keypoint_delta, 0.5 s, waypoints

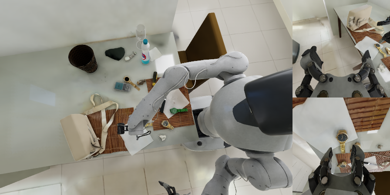R -68 939 31, -5 100 1, -6 -1 100, 56. L 44 773 -322, -95 27 14, 15 1 99, 121. Camera 1021, -1 97 24, 100 1 0

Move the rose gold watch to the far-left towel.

R575515564418486505448487513
